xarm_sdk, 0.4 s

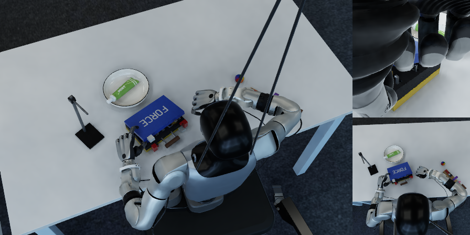R 257 -46 87, -34 25 -91, 46 89 7, 0, tips -42 85 123, -38 98 123, -32 75 77, -47 78 73, -57 80 60. L 247 179 73, 53 -79 -31, 78 30 56, 43, tips 11 69 134, 9 126 131, 14 82 77, 29 84 75, 42 84 66. Camera -418 243 1305, 49 -14 -86, -28 -96 0
right.set_servo_cartesian([257.5, -45.7, 87.1, 175.8, -24.7, 154.5])
right.set_gripper_position(0)
right.move_thumb(-42.1, 84.9, 122.5)
right.move_index(-38.1, 98.4, 122.5)
right.move_middle(-32.5, 75.1, 77.3)
right.move_ring(-47.2, 77.9, 73.0)
right.move_little(-56.9, 80.5, 59.7)
left.set_servo_cartesian([247.0, 178.9, 73.0, 119.0, 50.5, 56.7])
left.set_gripper_position(426)
left.move_thumb(10.7, 69.3, 133.9)
left.move_index(9.4, 125.6, 131.4)
left.move_middle(13.9, 81.8, 76.6)
left.move_ring(29.1, 83.9, 74.7)
left.move_little(42.4, 84.4, 66.1)

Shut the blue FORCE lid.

right.set_servo_cartesian([257.3, -45.4, 87.1, 175.8, -24.7, 154.6])
left.set_servo_cartesian([237.3, 186.9, 56.5, 119.6, 51.2, 57.4])
left.set_gripper_position(404)
left.move_thumb(10.7, 69.1, 134.0)
left.move_index(9.4, 125.8, 131.4)
left.move_little(42.4, 84.4, 66.2)
